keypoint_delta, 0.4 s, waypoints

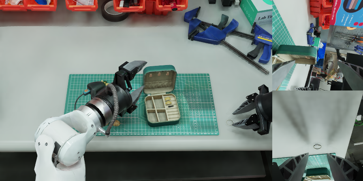R 282 816 478, -58 80 13, -22 0 -97, 35. L 23 717 546, 65 14 75, 1 -98 18, 83. Camera 850, 0 82 57, 100 0 0

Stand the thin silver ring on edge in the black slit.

R502520511488499478504500484 L500500500500504499500495501
